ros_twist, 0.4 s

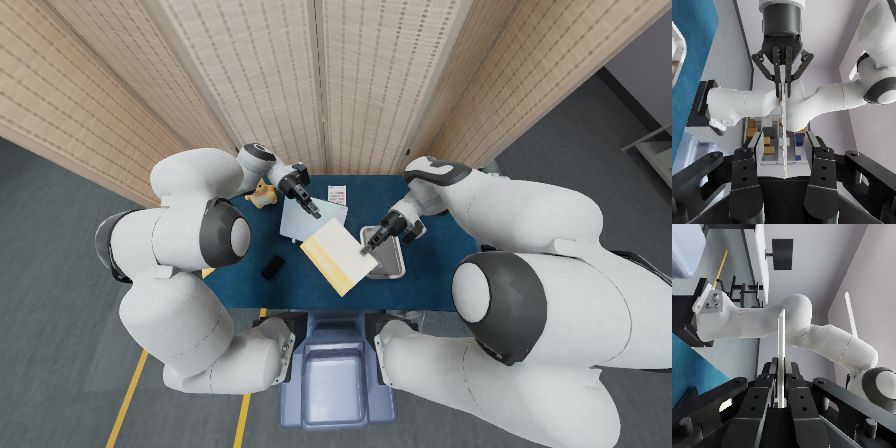R 286 -97 308, -69 73 0, 0 0 100, 5. L 421 68 308, -73 -68 1, 0 1 100, 40. Camera 140 -15 884, 38 2 -93, 2 -100 -1

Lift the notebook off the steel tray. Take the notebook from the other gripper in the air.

right_twist: {linear: {x: 0.000, y: 0.000, z: 0.000}, angular: {x: 0.00, y: 0.00, z: 0.00}}
right_gripper: {position: 0.000}
left_twist: {linear: {x: -0.062, y: -0.071, z: 0.000}, angular: {x: 0.01, y: 0.00, z: -0.02}}
left_gripper: {position: 0.040}
